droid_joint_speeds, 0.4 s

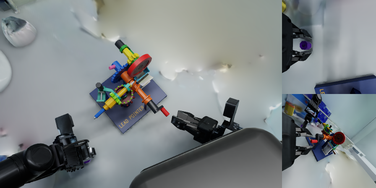R joints 44 -47 27 -121 -60 -12 3, 226 -115 136, 72 61 -34, 25 -68 -69, 36. L joints -66 57 -122 -109 132 16 48, 228 238 23, -8 0 -100, 0 -100 0, 45. Camera 164 42 907, 23 -9 -97, -36 -93 0

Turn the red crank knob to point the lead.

[0.00, 0.00, 0.00, 0.00, 0.00, 0.00, 0.00, 0.67, 0.05, 0.06, -0.02, -0.12, -0.20, -0.18, 0.02, 0.57]
